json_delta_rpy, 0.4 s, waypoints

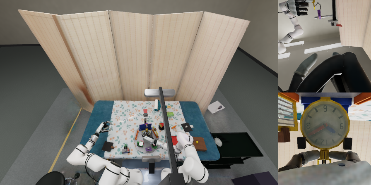R 393 2 151, 98 6 -18, -7 100 -4, 17, tips 2 96 112, -11 116 141, -15 84 77, -31 79 71, -50 84 67. L 397 331 245, 13 -97 21, 98 15 10, 29, tips 25 95 121, 49 120 140, 39 79 81, 55 75 68, 71 79 61. Camera -112 74 1216, 70 -1 -72, -2 -100 -1

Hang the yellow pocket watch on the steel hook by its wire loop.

{"right": {"position": {"x": 12.0, "y": -0.2, "z": -2.0}, "rotation": {"roll": 0.0, "pitch": -0.2, "yaw": -0.1}, "grip": 0.00, "index": {"index_x": 0.0, "index_y": -0.2, "index_z": -0.1}}, "left": {"position": {"x": -0.5, "y": -0.7, "z": 0.6}, "grip": 0.34, "thumb": {"thumb_x": -0.3, "thumb_y": 0.4, "thumb_z": -0.8}, "index": {"index_x": 0.0, "index_y": -1.2, "index_z": -0.3}}}
